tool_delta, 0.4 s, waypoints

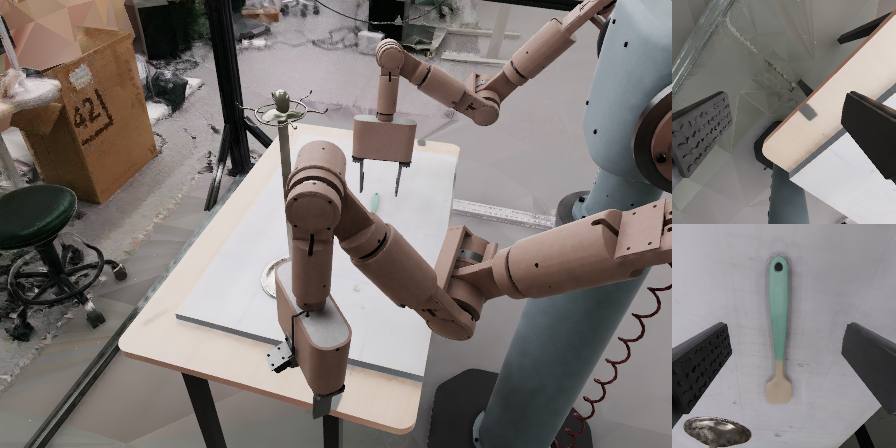R 111 713 1036, -4 98 -17, 99 2 -15, 82. L -40 626 407, -5 100 1, -43 -3 90, 81. Camera 769, 0 63 78, 100 0 0

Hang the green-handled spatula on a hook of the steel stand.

R507495535500500501500 L500500500500500500500
